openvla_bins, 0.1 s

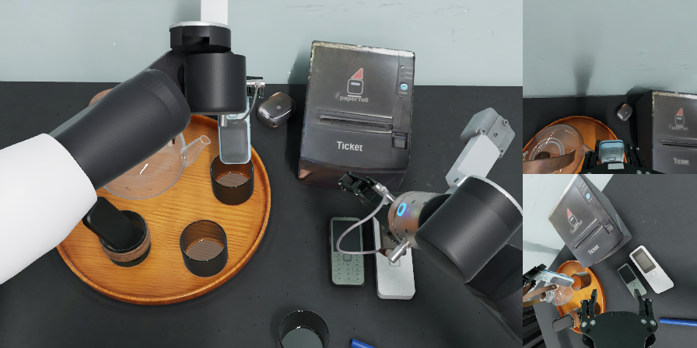R 135 43 809, -18 0 98, 67 73 13, 69. L -40 -112 885, 5 -3 100, 100 -2 -5, 44. Camera 848, 0 -54 -84

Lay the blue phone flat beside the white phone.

123 124 125 128 126 139 253 128 124 121 129 130 113 0
